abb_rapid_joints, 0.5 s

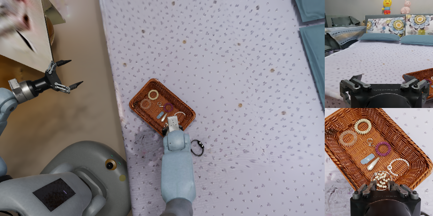R joints 59 69 -123 92 113 -26 -8, 525 -115 48, 16 20 -97, 79 -62 0, 28. L joints 95 -60 -71 -134 -41 35 23, 419 325 248, 92 -27 -29, -29 -96 0, 104. Camera 453 -126 1166, 10 9 -99, 68 -73 0
T_ROB_R: MoveAbsJ [58.7,69.3,-123.1,91.9,112.6,-25.6,-7.8], vmax, fine, tool0;
T_ROB_R: g_MoveTo 28.1;
T_ROB_L: MoveAbsJ [95.1,-60.0,-71.2,-134.4,-41.2,34.6,22.8], vmax, fine, tool0;
T_ROB_L: g_MoveTo 103.6;

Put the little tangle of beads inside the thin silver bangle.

T_ROB_R: MoveAbsJ [57.0,70.9,-125.0,90.7,113.2,-23.0,-7.7], vmax, fine, tool0;
T_ROB_R: g_MoveTo 18.1;
